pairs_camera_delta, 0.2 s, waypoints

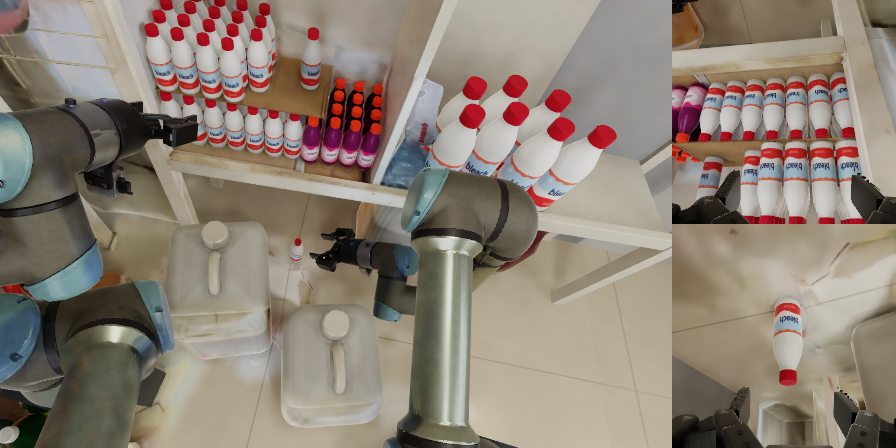R -54 66 1134, -77 -8 63, -47 74 -48, 70. L -275 -179 614, 14 -41 90, -96 -26 3, 88. Camera 1201, 14 -47 -87

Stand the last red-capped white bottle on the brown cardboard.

R: position x=-5 y=-2 z=+4 rotation rx=+0.1 ry=-0.2 rz=+0.0 grip=-1
